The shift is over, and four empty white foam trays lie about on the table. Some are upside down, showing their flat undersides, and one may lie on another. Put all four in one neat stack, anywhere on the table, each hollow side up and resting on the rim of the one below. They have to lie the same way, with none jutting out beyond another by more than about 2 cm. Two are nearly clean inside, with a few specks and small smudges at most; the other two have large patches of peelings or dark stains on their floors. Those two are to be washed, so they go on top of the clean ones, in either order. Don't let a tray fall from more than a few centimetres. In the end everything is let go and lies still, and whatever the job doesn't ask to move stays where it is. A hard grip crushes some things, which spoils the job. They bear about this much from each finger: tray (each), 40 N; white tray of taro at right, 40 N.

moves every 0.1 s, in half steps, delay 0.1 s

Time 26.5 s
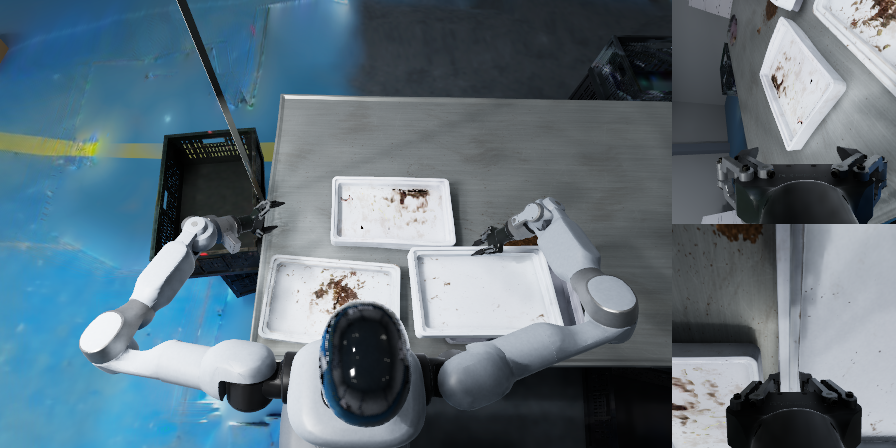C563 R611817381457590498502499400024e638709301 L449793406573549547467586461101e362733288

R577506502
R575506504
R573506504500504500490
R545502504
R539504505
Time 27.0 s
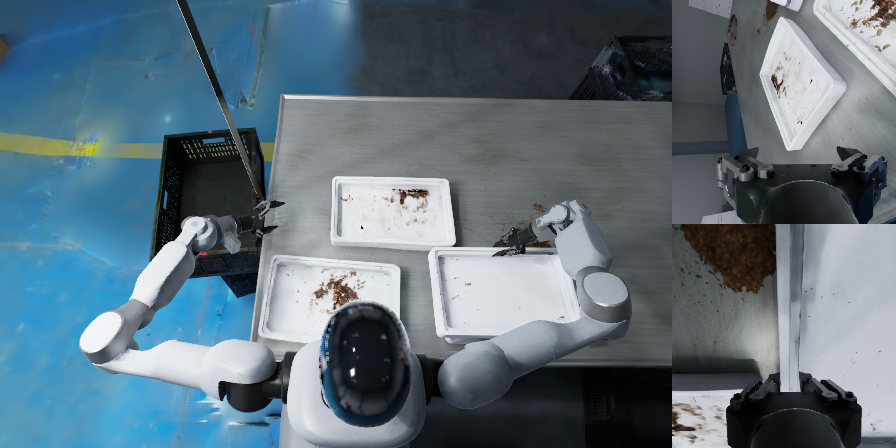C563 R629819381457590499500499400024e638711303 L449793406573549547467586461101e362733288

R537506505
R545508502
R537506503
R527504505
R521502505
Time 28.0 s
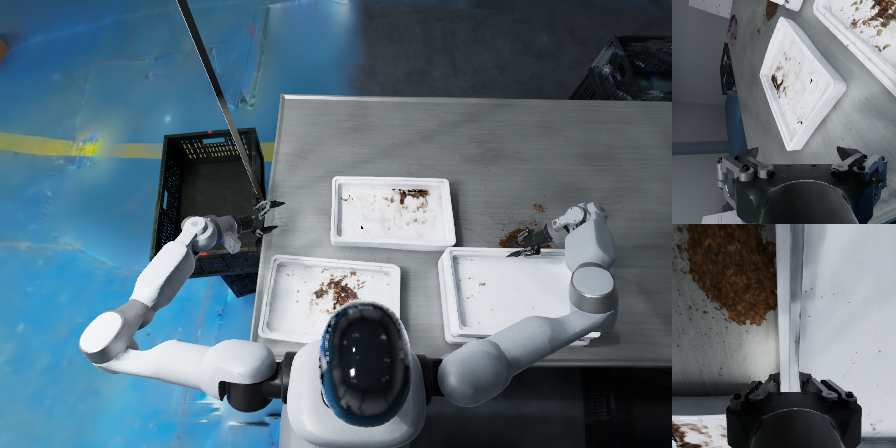C563 R642822382457590499499499400024e636716308 L449793406573549547467586461101e362733288

R506506503
R504504503
hold
R499498504
R497496504
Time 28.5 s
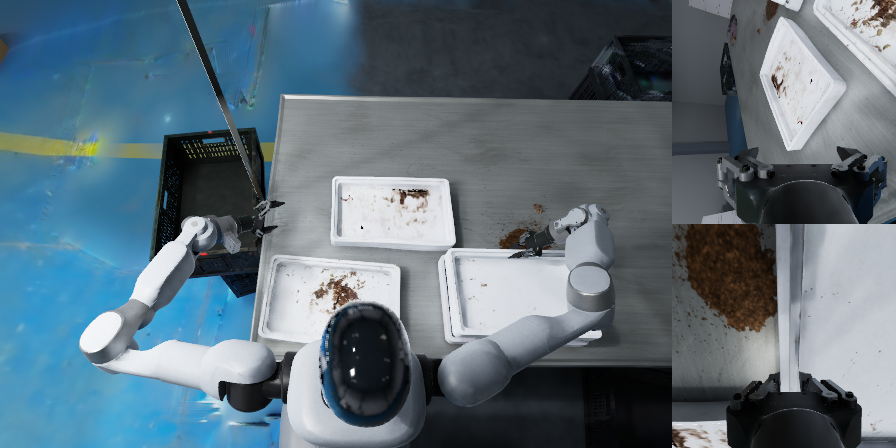C563 R644823382457590499498499400024e635718310 L449793406573549547467586461101e362733288

R496498503
R498498502
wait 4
R502512498498502500490
R503524496
R503526496
R502522498
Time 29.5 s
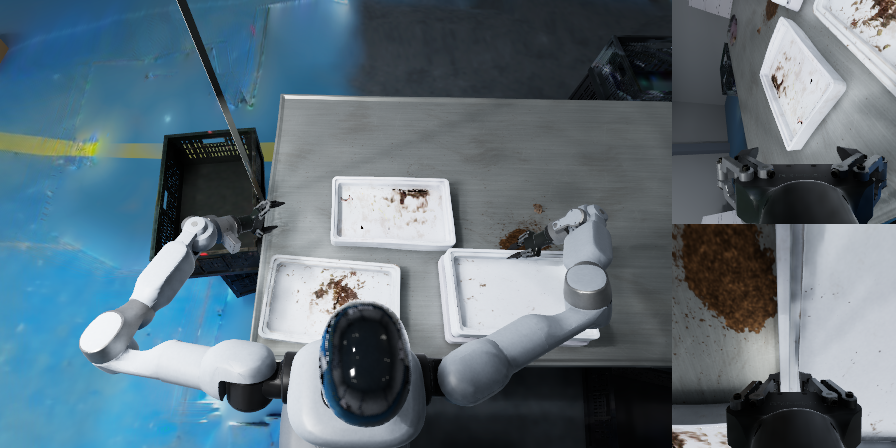C563 R644826382457590499498498400024e635719311 L449793406573549547467586461101e362733288

R500510500498500498534
R500504498498500498534
R500498498500500500529
R502490498500500500511
R504448497
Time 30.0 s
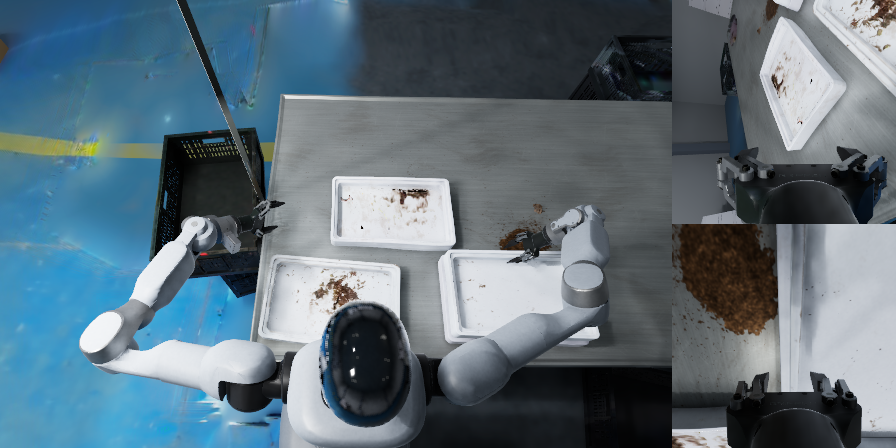C563 R643827382457590499498498400056e634719311 L449793406573549547467586461101e362733288

R501410496
R502436502
R500482502
R499504494
R501504496
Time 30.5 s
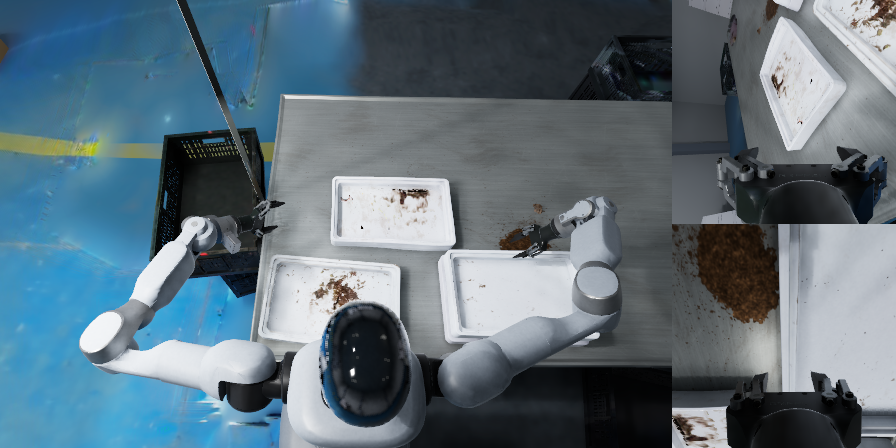C563 R644815382457591499498498400057e636714308 L449793406573549547467586461101e362733288

R501502496
R501502496
R501502496
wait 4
R470496504508506499500
R441490508516510496500
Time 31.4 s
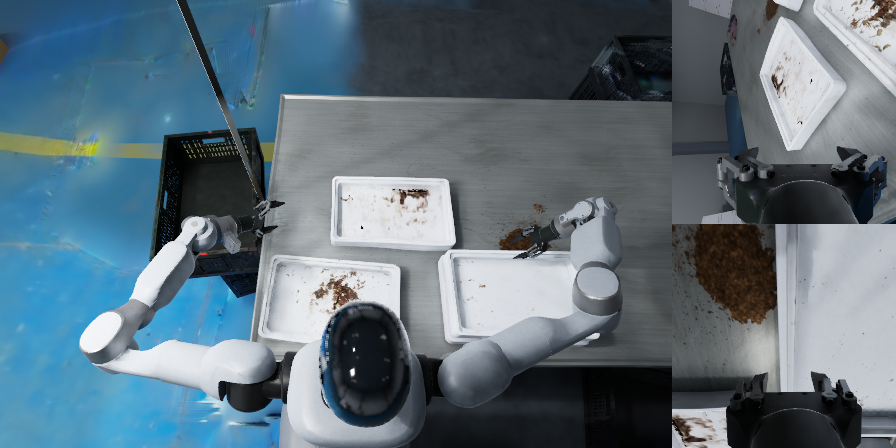C563 R643815382458591500496498400057e637714305 L449793406573549547467586461101e362733288

R420484505518508500500
R412486508518506502500
R414490507516506500500
R416490507514504500500
R416492509512504500500
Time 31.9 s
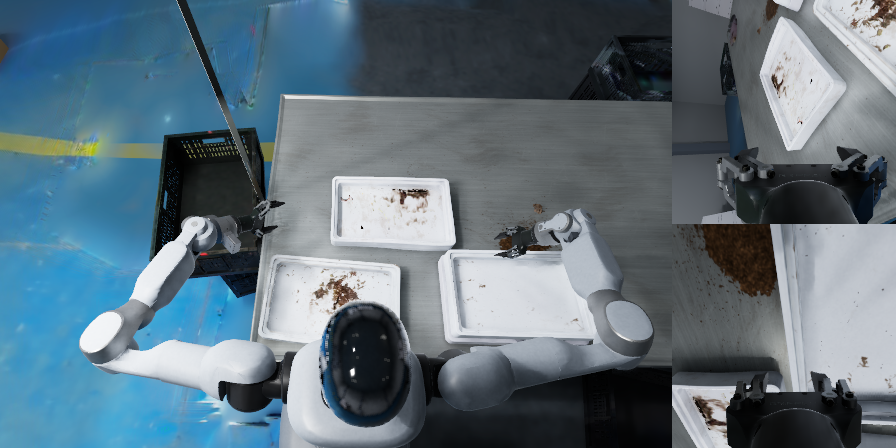C563 R627813385462591517487513402057e643712287 L449793406573549547467586461101e362733288

R419494511510504499500
R420494509510502499500
R421496511508502501500
R423502510506502501500
R423504510
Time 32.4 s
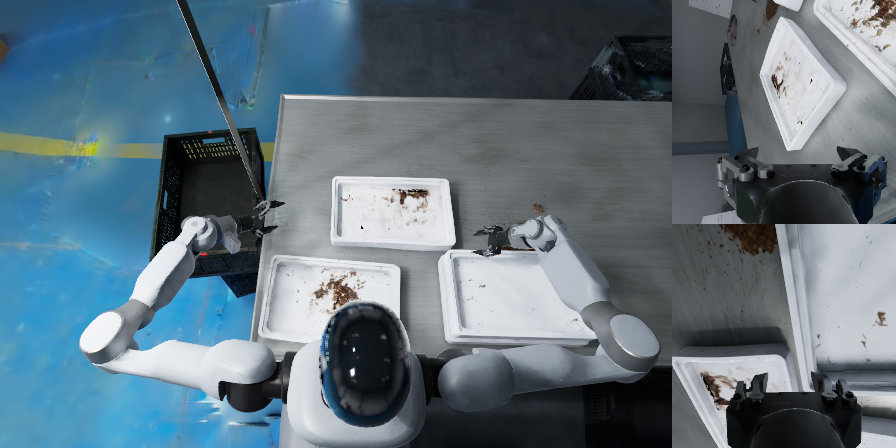C563 R608813388464589527482522404057e643714282 L449793406573549547467586461101e362733288

R421506511502498500500
R423506512
R423510510
R425512512
R425514512496496503500e488498550
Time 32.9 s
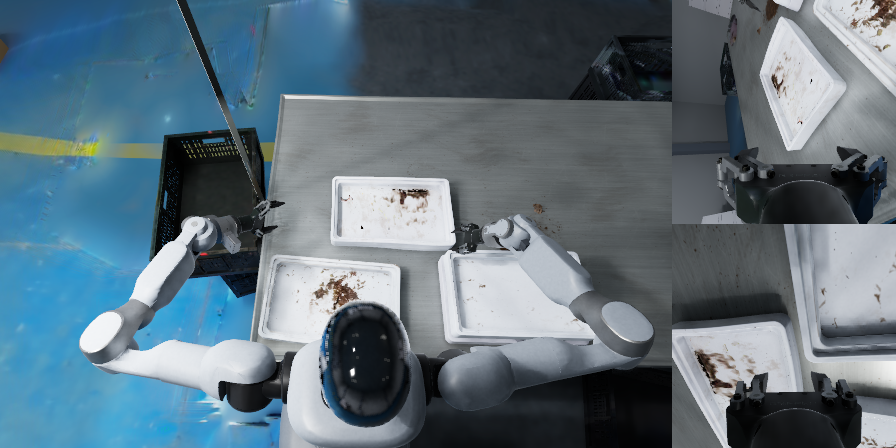C563 R590815391465589529481524405057e642712289 L449793406573549547467586461101e362733288

R425514512496496503500
R427516516494494501500
R427520514492492501500
R432520519494494501500
R434522519492494501500
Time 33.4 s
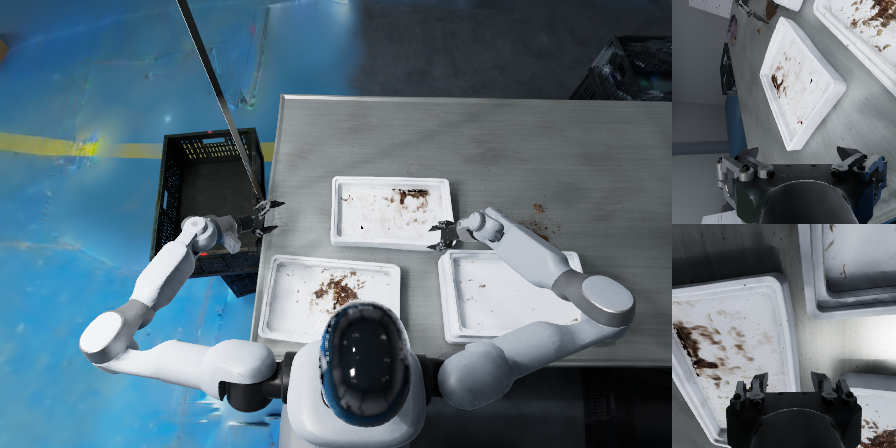C563 R573818394462590524485519403057e638710302 L449793406573549547467586461101e362733288

R432522519490494501500
R434522519488494502500e465516567
R438524516488492504500e464520563
R444522518490494503500
R456518516490494501500
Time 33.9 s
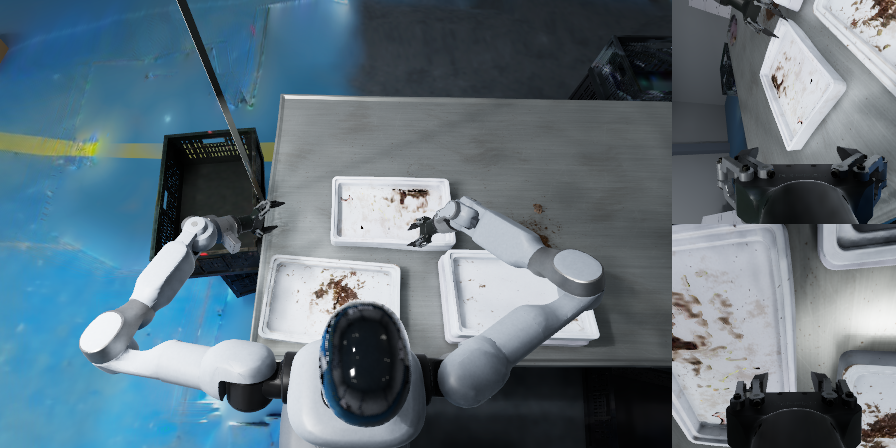C563 R555824398459590513490509401057e629712320 L449793406573549547467586461101e362733288

R463514513492494501500
R471512512494496503500
R483508506
R487506506
R482506504496498501500
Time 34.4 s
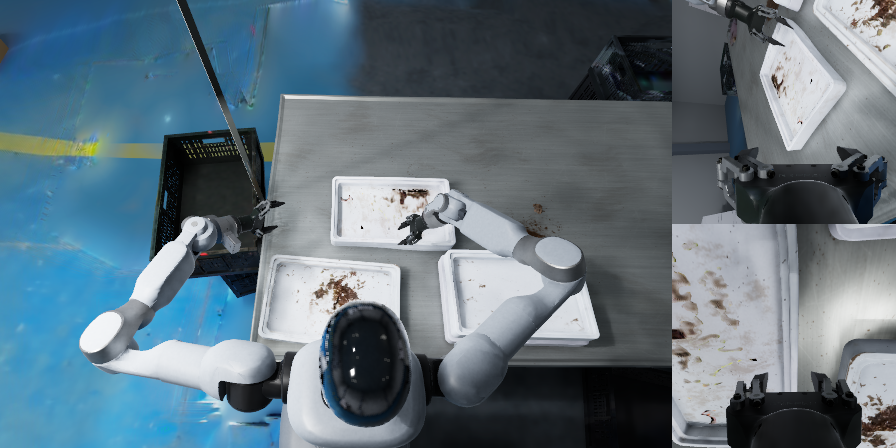C563 R548827401458590506493504400057e623714328 L449793406573549547467586461101e362733288

R480506505
R485504506498498500500
R486504504496498503500
R484504504
R487504506498498500500
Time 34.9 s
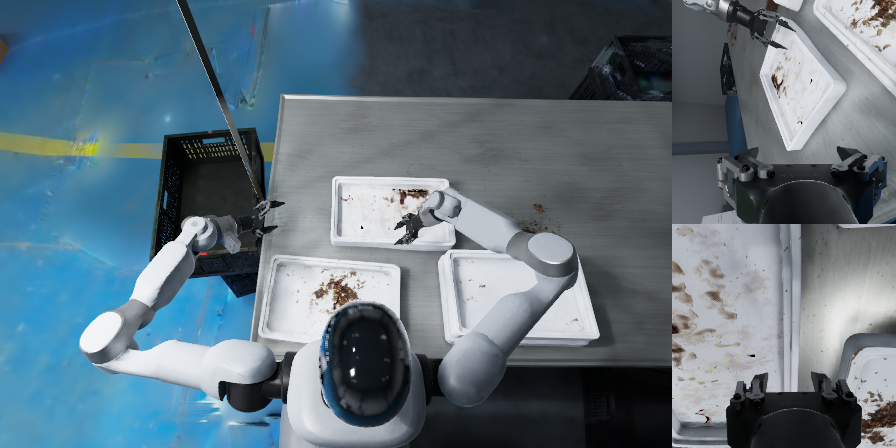C563 R545828401457590503495501400057e620715331 L449793406573549547467586461101e362733288

R486504504
R490502503
R494500501
R496498501
R496498501
R496500501
R496500501
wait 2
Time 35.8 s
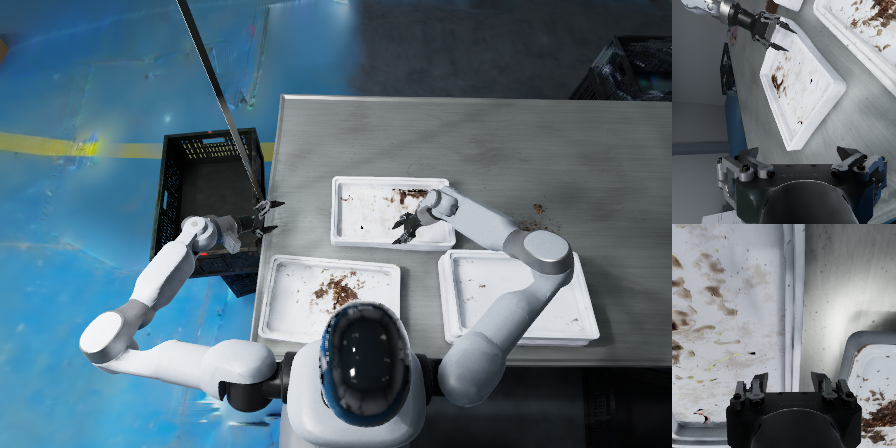C563 R544829402457590502496500400057e618716333 L449793406573549547467586461101e362733288

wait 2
R498524498498498502500
R495548495
R501558494
R501554496
R504538499
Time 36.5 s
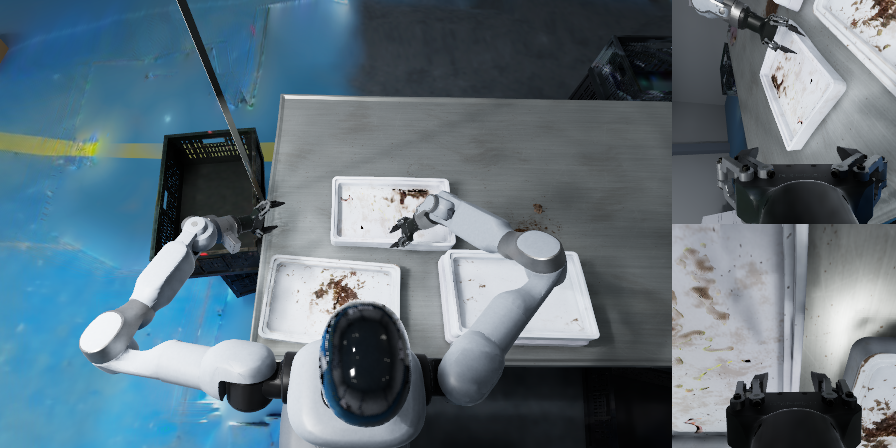C563 R542837401456590501497499400057e617720335 L449793406573549547467586461101e362733288

R504526497
R504512501502500498460
R502506500500500498460
R502502498500500500460
R502502500500500500473
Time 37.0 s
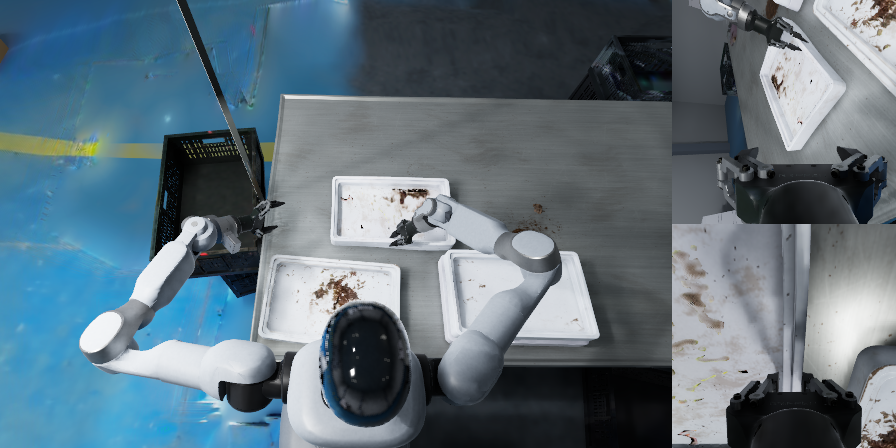C563 R542842401456590501497500400025e616722335 L449793406573549547467586461101e362733288

R502502500500500500478
R504502497500500500478
R504502497500500500478
R507456495
R513412490
R517384494
R518384485
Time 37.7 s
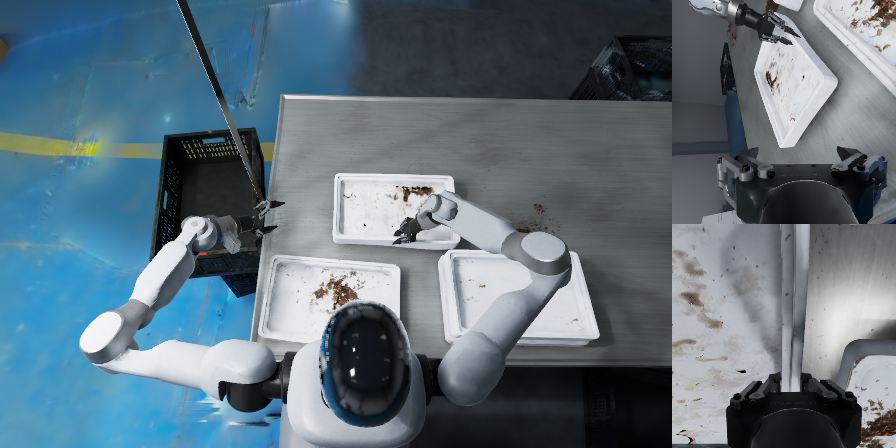C563 R545831399457590500496499400023e619717332 L449793406573549547467586461101e362733288

R523390477
R527390476e542468440
R538424469e542486438
R544452464
R547470455
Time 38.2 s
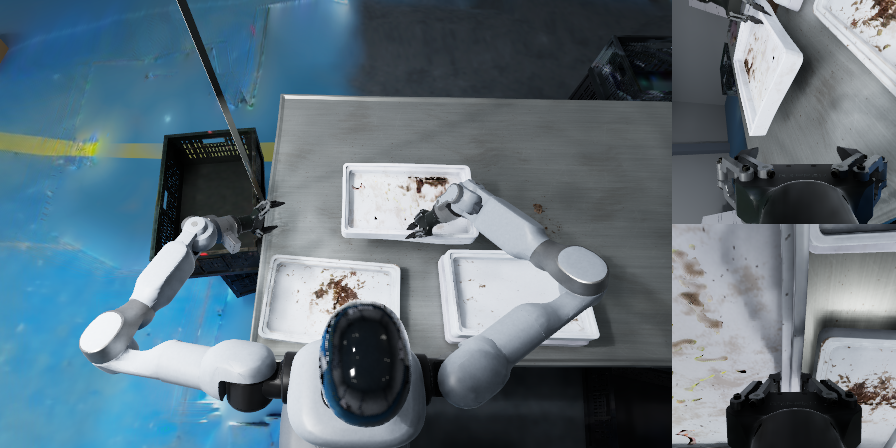C563 R553808392457590501497499400023e630708318 L449793406573549547467586461101e362733288

R547478455
R548486453
R550490453
R550490453
R550490453
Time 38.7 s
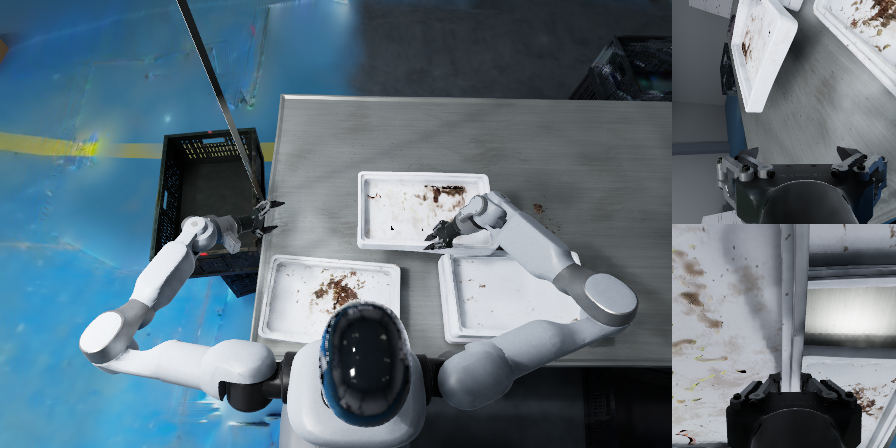C563 R565805381457590501497499400023e637709303 L449793406573549547467586461101e362733288

R550490453
R549490455
R551492455
R551494455
R551494455500500500490
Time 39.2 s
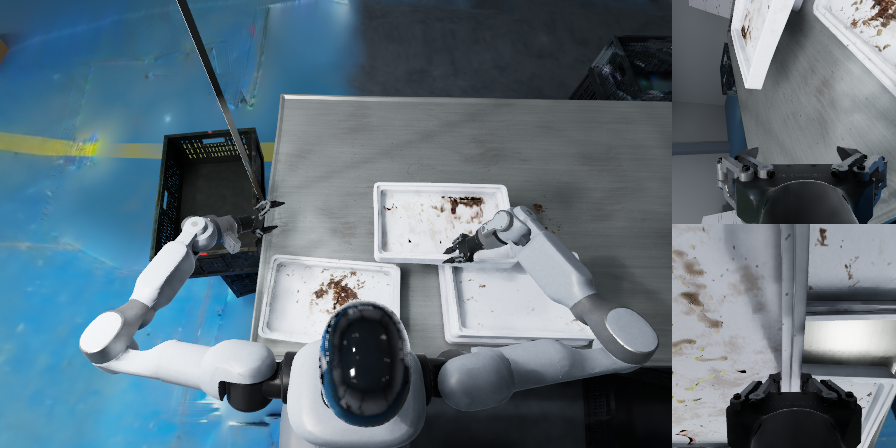C563 R579804369457590501497499400023e643713286 L449793406573549547467586461101e362733288

R551494455
R549494457
R549494455
R551494457
R551494459
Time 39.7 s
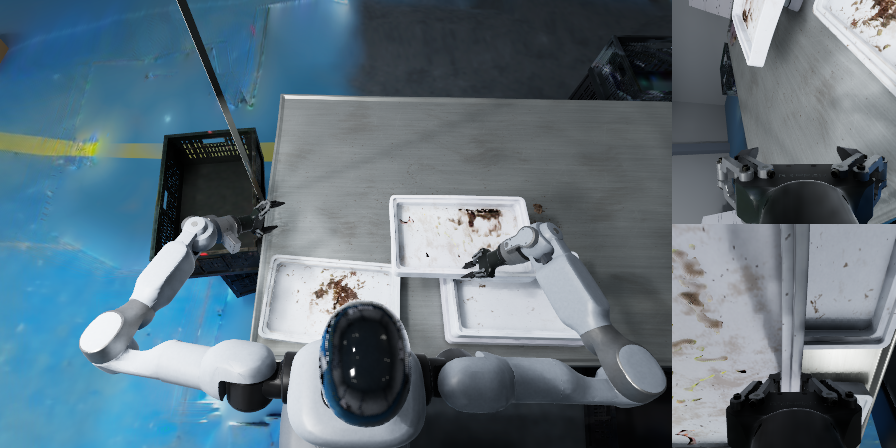C563 R593804356457590500497498400023e645721269 L449793406573549547467586461101e362733288

R551496459
R551496459
R553496459e491504451
R553498459e492492453
R556502452
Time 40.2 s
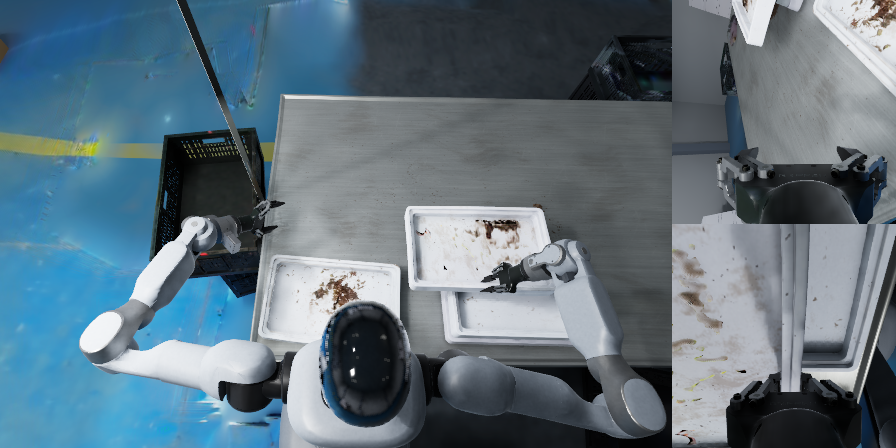C563 R608803344457590500498499400023e642727253 L449793406573549547467586461101e362733288

R556502452
R555502456
R556504454500500500490e492468467
R556504452e492464471
R558504452
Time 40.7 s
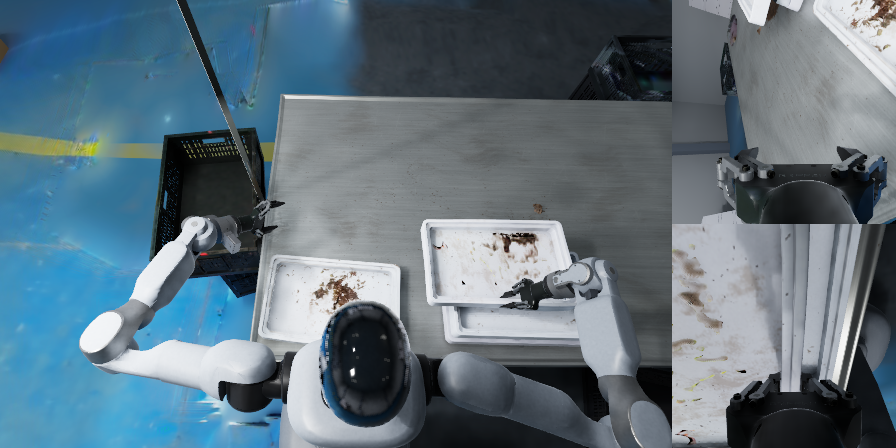C563 R621804331456590500499499400023e640724242 L449793406573549547467586461101e362733288

R556504454
R554504454
R533502473
R527506478e497466496
R529508478e498458500
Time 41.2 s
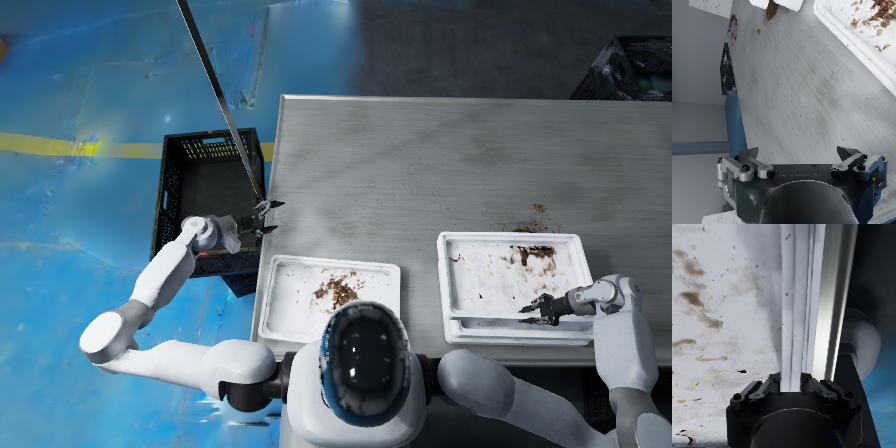C563 R633806321456590500498499400023e638719237 L449793406573549547467586461101e362733288

R536512469
R527508476
R520506483
R517506488e499464508
R513504490e500458514
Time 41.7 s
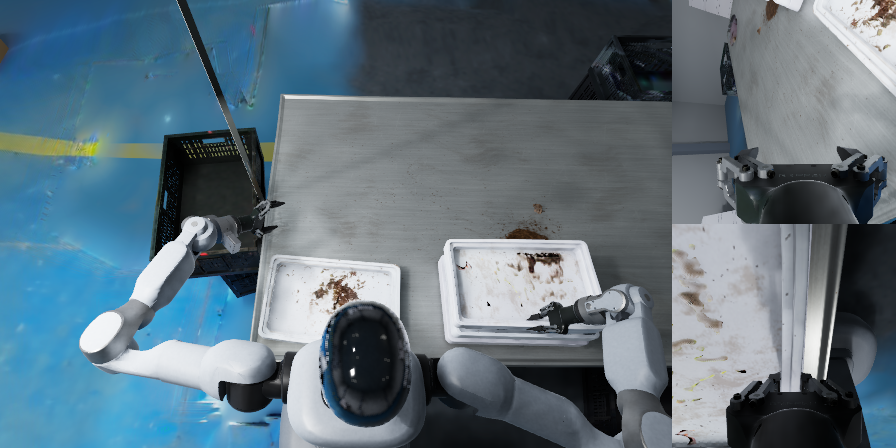C563 R639808316456590500498499400023e637713236 L449793406573549547467586461101e362733288

R511506489
R507506495
R506508499
R506510497e502478514
R504510497e502474516
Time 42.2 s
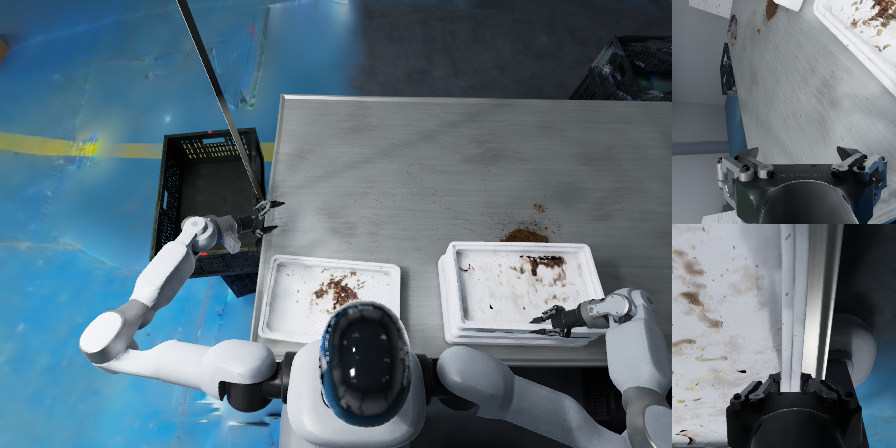C563 R641810314457590500498499400023e637708238 L449793406573549547467586461101e362733288

R502506498
hold
R499498504
R499498504
R499498504
R501498504
hold
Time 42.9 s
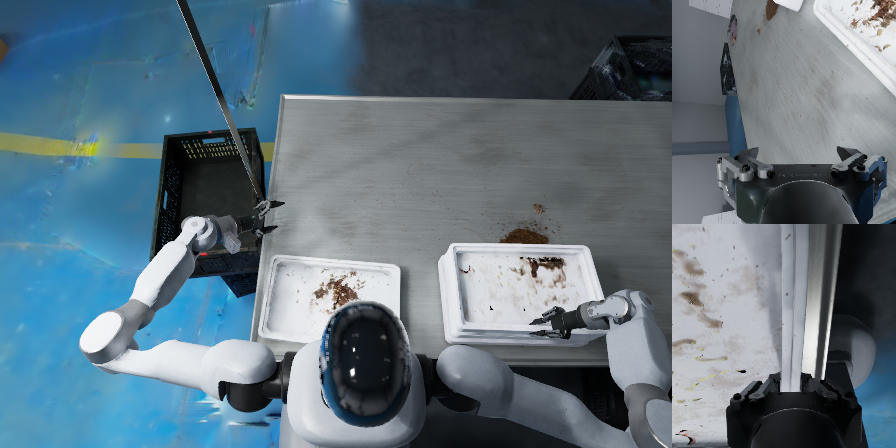C563 R642811313457590500498499400023e637705239 L449793406573549547467586461101e362733288

hold
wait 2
R500512498
R497524494498498502490
R497526492
R499522496
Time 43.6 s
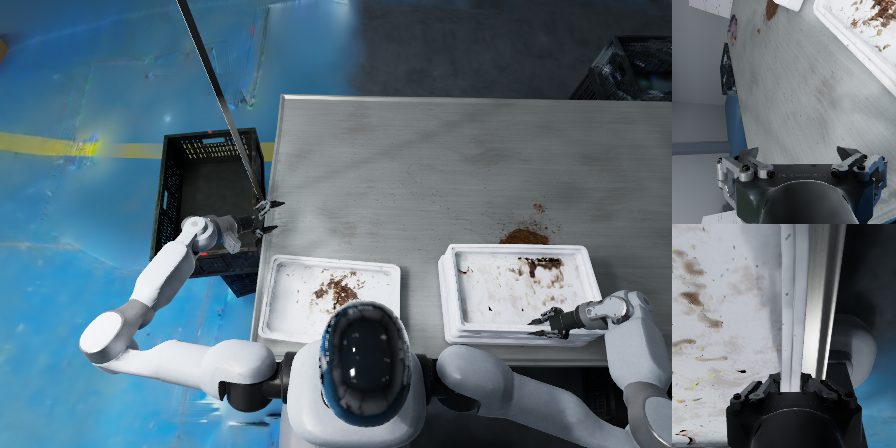C563 R641814313456590500499499400023e638705241 L449793406573549547467586461101e362733288

R502510498500500500535e501486510
R501502496500500500535e499482508
R501494496498500498529
R501490496498500498511
R502448498
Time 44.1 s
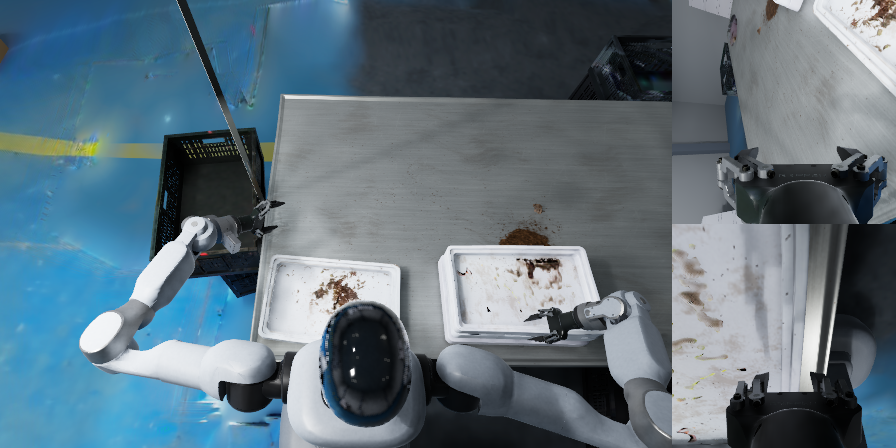C563 R641815313456590499499499400055e638703242 L449793406573549547467586461101e362733288

R501410496
R506436503e486464488
R504482501e494472503
R499502492
R499500496
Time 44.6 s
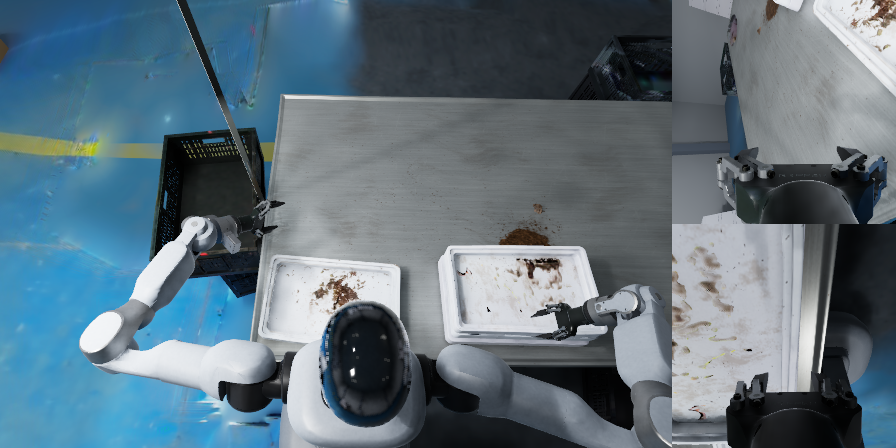C563 R641803313456590499499498400057e636699240 L449793406573549547467586461101e362733288

hold
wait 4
R473500512503502504500
R447498525505502509500
R433496529508500511500
R434498531507500509500e499486508
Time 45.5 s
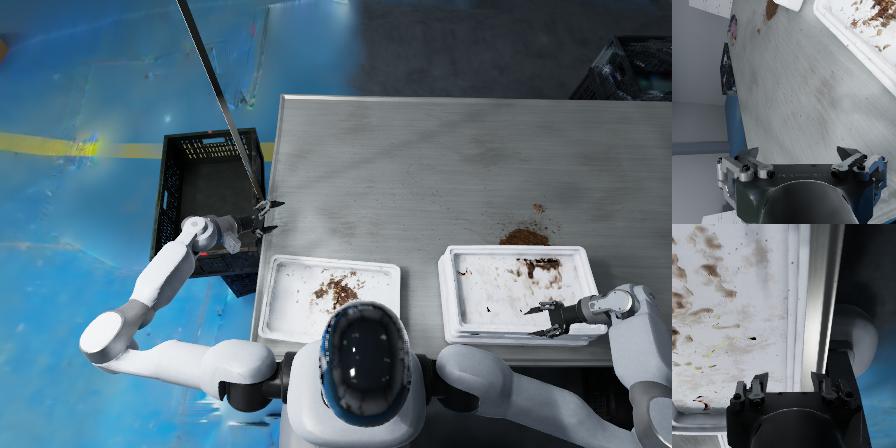C563 R635803317453588502497501400057e636698240 L449793406573549547467586461101e362733288

R432498531505500509500e499486510
R433500527503500508500
R431500529505500507500
R427498530505500509500
R430498532505500509500
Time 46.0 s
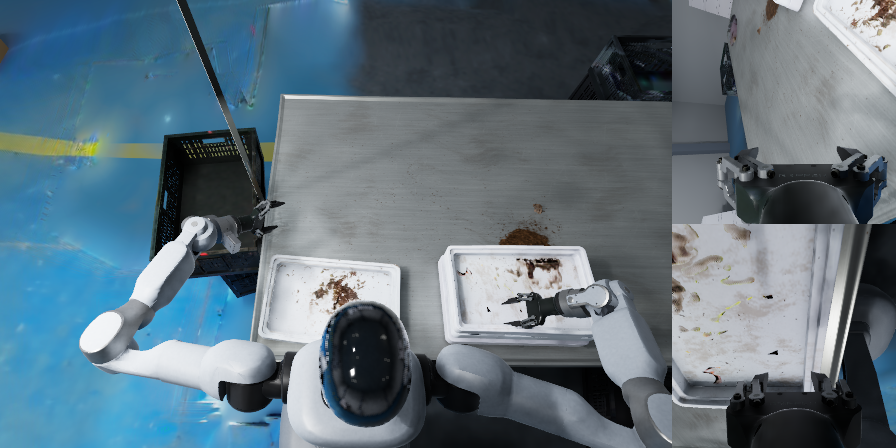C563 R620803324447585507496505400057e636697241 L449793406573549547467586461101e362733288

R432500531505498507500
R430500532505498505500
R430498532505500505500
R428500532505498505500e507504519
R428500532505498505500e509504525
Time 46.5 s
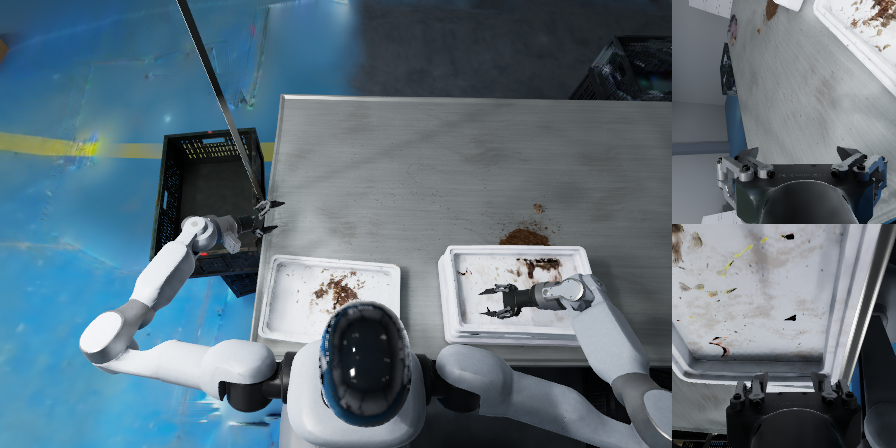C563 R601803333443581511494509401057e637700243 L449793406573549547467586461101e362733288

R429502528503500506500
R429502528
R427502528503498506500
R427502530503498506500
R431504529
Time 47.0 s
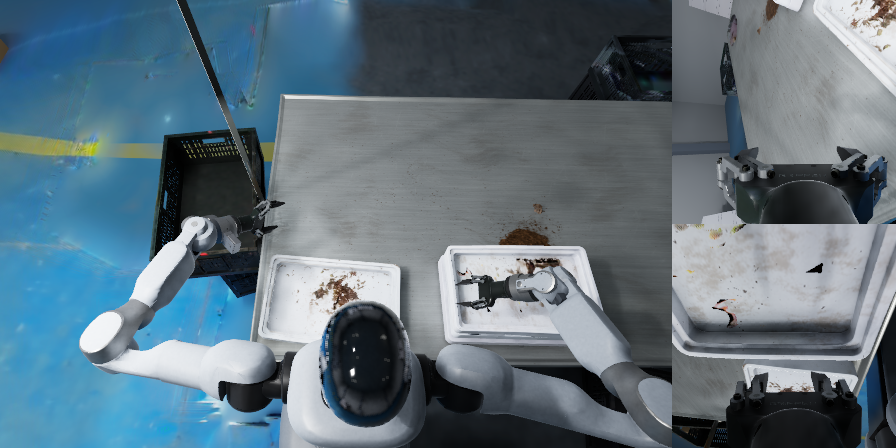C563 R584803340440579514492511401057e640703249 L449793406573549547467586461101e362733288

R429502530
R429502530504498501500
R427504530
R427504528
R427504530
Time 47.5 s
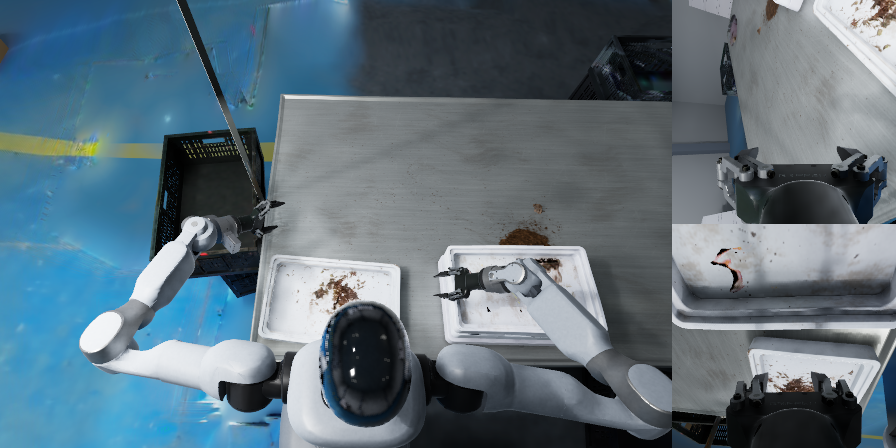C563 R568805348440578515492512401057e643712257 L449793406573549547467586461101e362733288

R429504530502500500500
R427504530
R427504528500498498500
R429506530
R425504530500498498500
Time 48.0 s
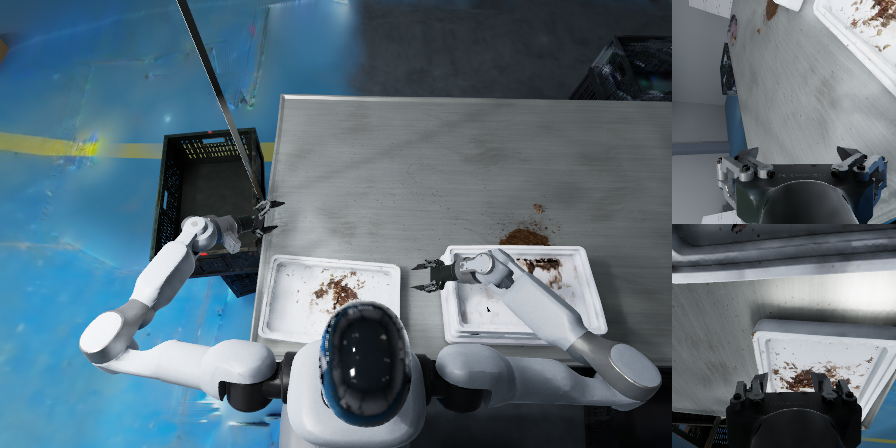C563 R551808355441580515491512401057e644725270 L449793406573549547467586461101e362733288

R429506528499500496500
R427504528499498496500e481576569
R427506528499498496500e474574574
R425508528498500498500
R429512530497500494500
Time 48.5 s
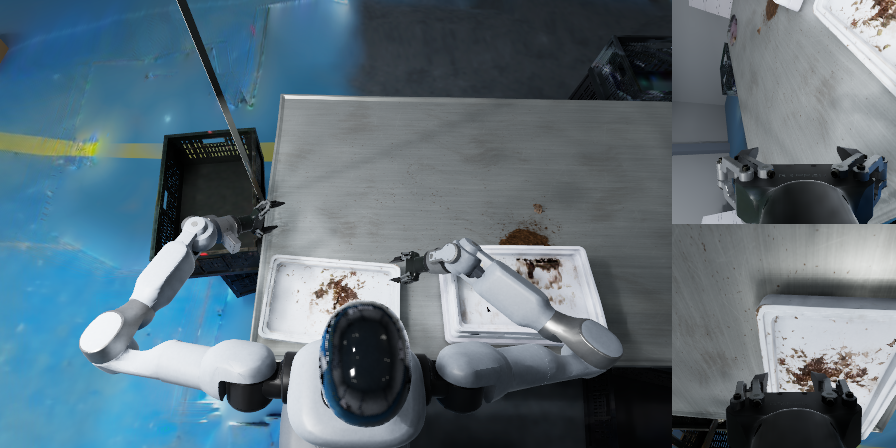C563 R534811362446583514491510401057e640741288 L449793406573549547467586461101e362733288

R429512530497498492500
R429510526497498492500e458516594
R431514527495500493500e465436618
R437520529494498489500
R448524533498498484500
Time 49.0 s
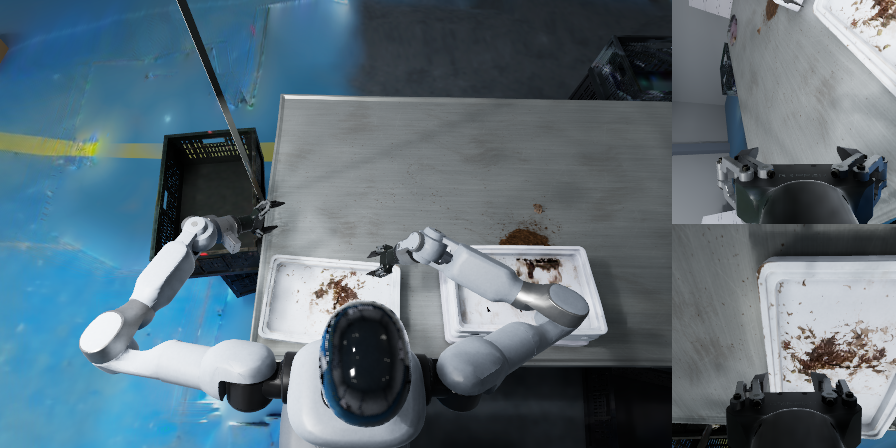C563 R518814367449586510491507401057e632744310 L449793406573549547467586461101e362733288

R446526531498498484500
R445530527496498484500e413416606
R445530529496500484500e406428595
R454530530496500484500
R461526525496500486500
